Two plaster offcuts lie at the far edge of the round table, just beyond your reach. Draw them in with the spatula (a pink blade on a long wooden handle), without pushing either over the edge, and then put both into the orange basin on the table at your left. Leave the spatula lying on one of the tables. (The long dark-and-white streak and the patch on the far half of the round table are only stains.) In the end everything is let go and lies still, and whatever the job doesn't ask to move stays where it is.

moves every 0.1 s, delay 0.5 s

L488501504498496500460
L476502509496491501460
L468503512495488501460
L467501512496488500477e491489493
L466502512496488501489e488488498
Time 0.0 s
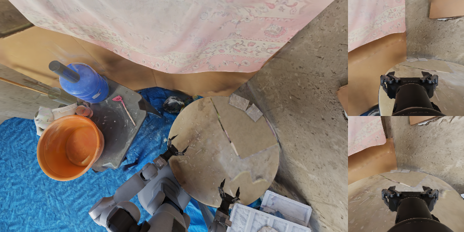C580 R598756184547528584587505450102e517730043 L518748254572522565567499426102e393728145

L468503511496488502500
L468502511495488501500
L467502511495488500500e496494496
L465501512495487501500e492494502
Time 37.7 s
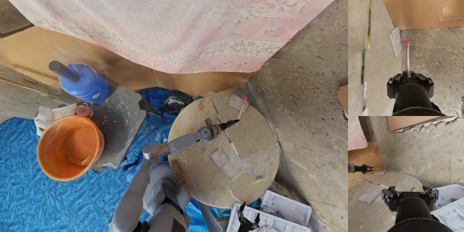C580 R624748150558529577579504439102e517716030 L616757288589528535521405521012e462727228

L491502491
L492502493500502500490e492504495
L491502492e491505495
L490503493499502500490
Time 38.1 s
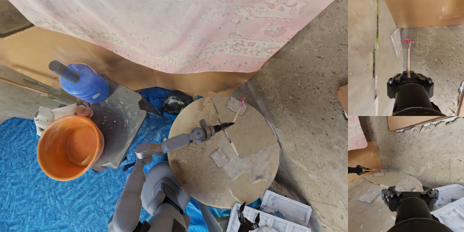C580 R624748150558529577579504439102e517716030 L606756282592527529522404519012e451728228

L493502494
L493502495
L493502494500502501490
L492502494
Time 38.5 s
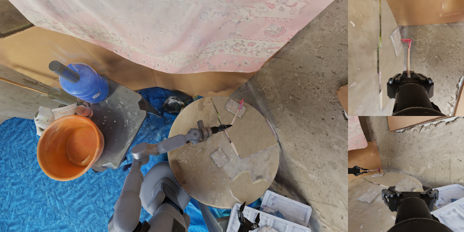C580 R624748150558529577579504439102e517716030 L602756279593528526523404518012e446728228

L494502496
L497503496
L499502498
L499503498
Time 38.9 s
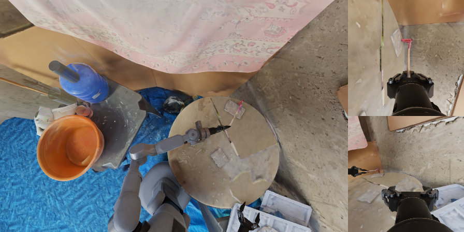C580 R624748150558529577579504439102e517716030 L600756277593527524524404518012e443729227

L499503499
L499503499
L499502499
L499502499
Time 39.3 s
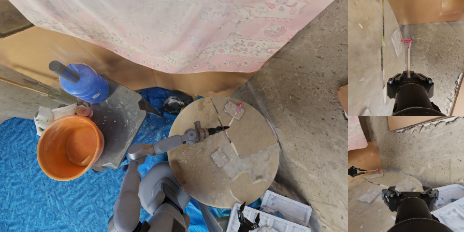C580 R624748150558529577579504439102e517716030 L598756276593528523524405518012e441728227

L499502499
L499502499
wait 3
L493501492
L486501484
L483499478
L483497476
L484496478
L487496481
L490495486e487504491
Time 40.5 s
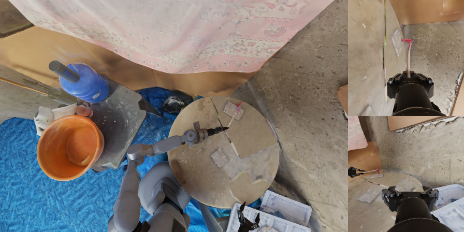C580 R624748150558529577579504439102e517716030 L596757274593528523525405518013e438729227

L495495492e493504493
L496495494
L496496494
L495496494
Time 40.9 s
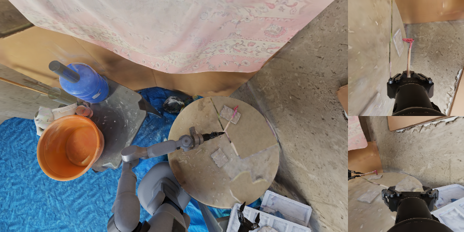C580 R624748150558529577579504439102e517716030 L589758265593529523525405518013e430729224

L496496495
L496496495
L496496495
L496496495
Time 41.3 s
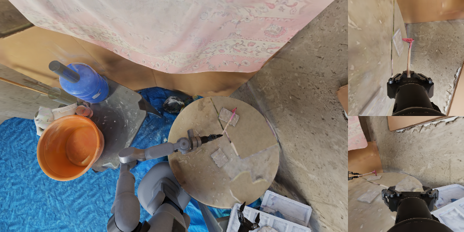C580 R624748150558529577579504439102e517716030 L586758261593529523525405518013e426730222

L498496497
L500496500
L501496501
L501497501
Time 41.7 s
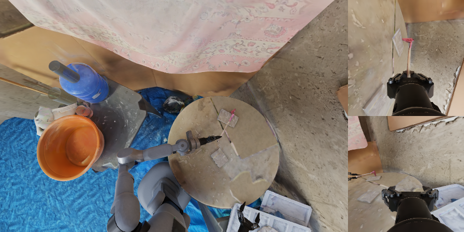C580 R624748150558529577579504439102e517716030 L583758259593529523525405518013e423730221

L501497501
L501496501
L501497501
L501497501
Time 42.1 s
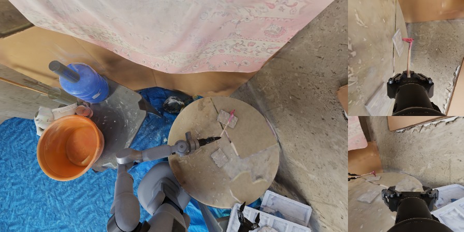C580 R624748150558529577579504439102e517716030 L582758257593529523525405518013e422730220

L501498501
L501498501
L501498501
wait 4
L501496504
L503492507499500499490
L505490507
L506493505
L508497499
L509502495500501500490
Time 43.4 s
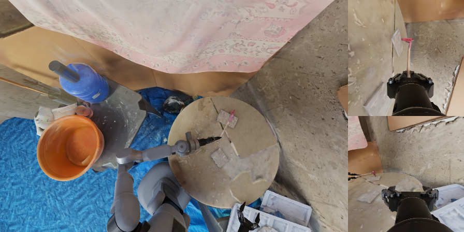C580 R624748150558529577579504439102e517716030 L583757257593528523525405518013e422730220

L504508492
L499510493
L494509492
L492509490
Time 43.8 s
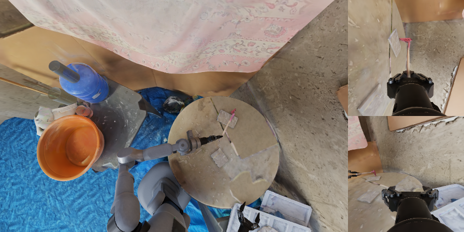C580 R624748150558529577579504439102e517716030 L585754260593527523523405519012e424730221

L487507487499502501490
L484506484
L479505480500503501490
L476504476500504500490
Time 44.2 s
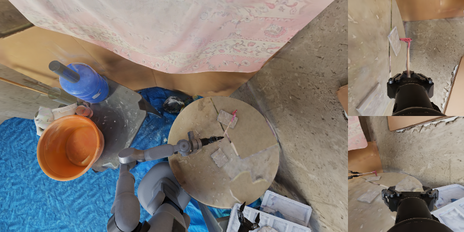C580 R624748150558529577579504439102e517716030 L586755258594527522523404518012e425730221

L484503484e483499491
L486502486e486500490
L484501485499502500490
L483502484
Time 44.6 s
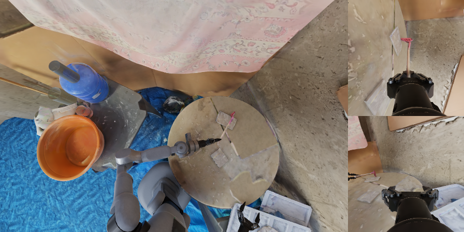C580 R624748150558529577579504439102e517716030 L581756253594527521524405518012e420729219

L490502490
L492502491
L491502491499501501490
L491503491
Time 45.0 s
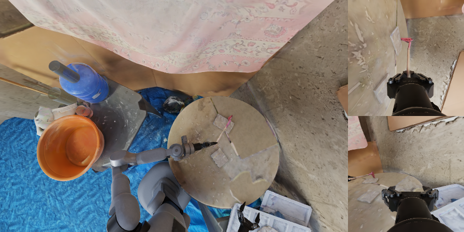C580 R624748150558529577579504439102e517716030 L574756247595527518524404517012e413728217

L492503492500502501490
L493503492
L493503493
L493503492
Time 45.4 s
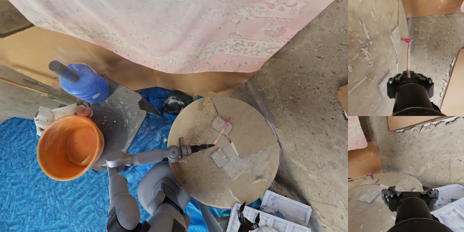C580 R624748150558529577579504439102e517716030 L570756244595527517524404517012e408726216

L494503494
L496503496
L498503497
L498503498
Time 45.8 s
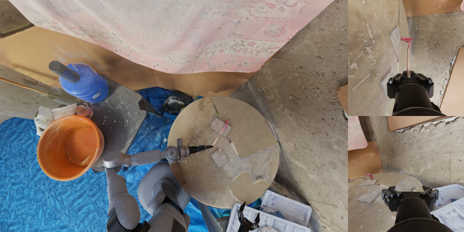C580 R624748150558529577579504439102e517716030 L568756242595527515525405516012e405724216

L498503498
L499503498
L499502498
L499502498
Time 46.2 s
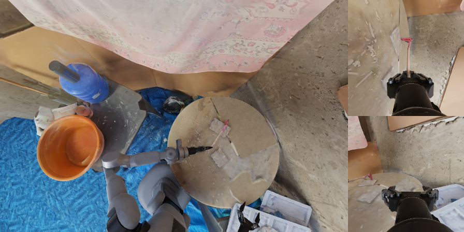C580 R624748150558529577579504439102e517716030 L566756240595527515525405516012e404723215

L499502499
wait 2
L495501490
L489501481499499500490
L486500474499498499490
L486499472
L486498471500498500490
L486497472e486499485
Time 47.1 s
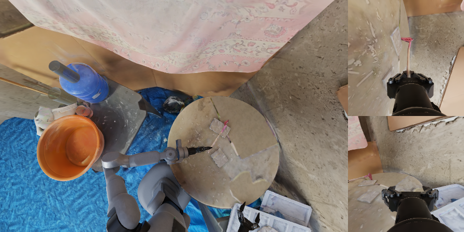C580 R624748150558529577579504439102e517716030 L566757239595528515525405516012e403723215

L496489486
L506482504
L511467515
L511457516
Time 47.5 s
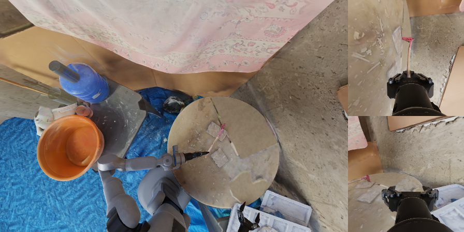C580 R624748150558529577579504439102e517716030 L560758231594528518525405518013e398721211

L508467512502499497490
L505483506502499497490
L502495502
L501495502
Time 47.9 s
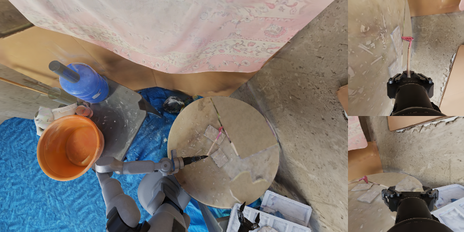C580 R624748150558529577579504439102e517716030 L558755226594530518526406519013e395721209

L501495502
L501495503
L501496502
L501497502
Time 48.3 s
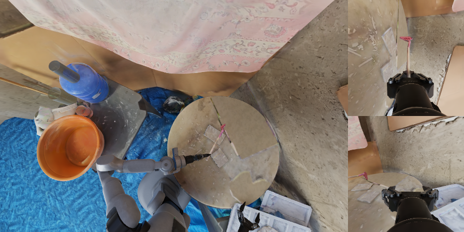C580 R624748150558529577579504439102e517716030 L560747229594528518525405519012e397720212

L501497502
L501498501
hold
hold
hold
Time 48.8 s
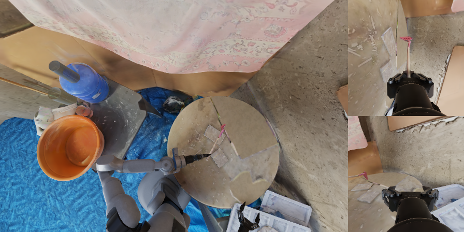C580 R624748150558529577579504439102e517716030 L560746229594528519525405518012e397720212

hold
L501503492506504502490
L502507484512509505490
L502510478514511506490
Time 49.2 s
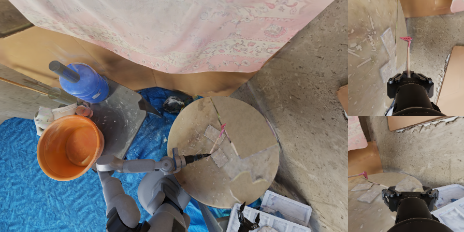C580 R624748150558529577579504439102e517716030 L561746229594527519524405518012e397721212

L503509479515510506490
L502511477514511506490
L502510477514511505490
L502511479515510506490
L502510478515511506490
L503508478514511505490
